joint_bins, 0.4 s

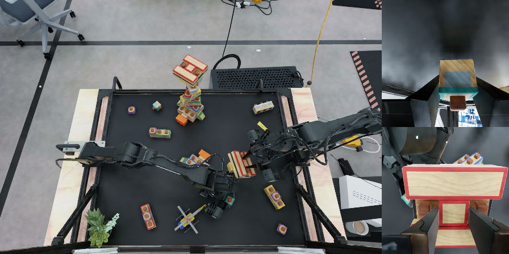R joints 15 53 46 -39 0 0, -70 -189 187, -17 68 -72, 97 25 0, 31. L joints -14 146 121 -27 9 -168, -192 -145 33, -32 -54 -78, 86 -50 0, 31. Camera -295 17 1010, 41 0 -91, 0 -100 0

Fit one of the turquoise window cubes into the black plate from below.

128 128 128 128 128 128 0 129 125 117 136 128 128 0
